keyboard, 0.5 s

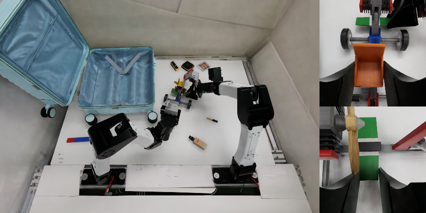R 160 817 567, -82 51 28, 32 0 95, 32. L 60 776 432, 29 18 94, 96 1 -30, 44. Camera 850, -1 86 51, 100 1 0

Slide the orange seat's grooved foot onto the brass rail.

R> x10 L> d1 x44
